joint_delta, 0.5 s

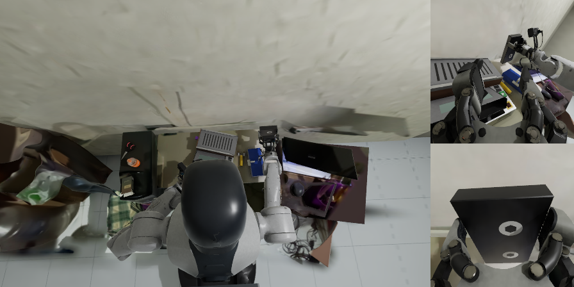R joints -90 -79 100 -89 -88 -7 -10, 516 -353 127, 100 -3 1, -3 -99 15, 110. L joints 101 -51 -53 -112 54 -11 26, 305 43 189, 68 -72 13, -71 -60 37, 49. Camera 70 -22 1280, 31 0 -95, -5 -100 -2

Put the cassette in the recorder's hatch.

R393550466371344563493460 L500500500500500500500501
